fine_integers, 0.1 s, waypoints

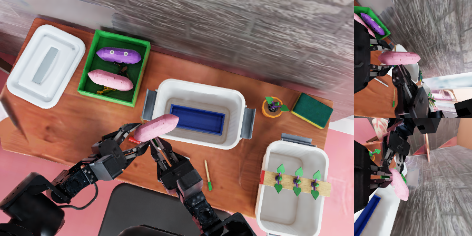R 269 98 186, 63 74 -22, 73 -67 -13, 9. L 284 147 170, 75 -52 -41, -66 -68 -33, 42. Camera 203 27 1049, 17 5 -99, 27 -96 0
26862,9796,18615,-19406,-7452,-14568,884,28380,14746,17020,22313,-11936,16323,4171

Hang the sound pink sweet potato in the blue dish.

26667,9541,18939,-19248,-7321,-14823,1590,28219,14541,16976,22285,-11976,16266,0
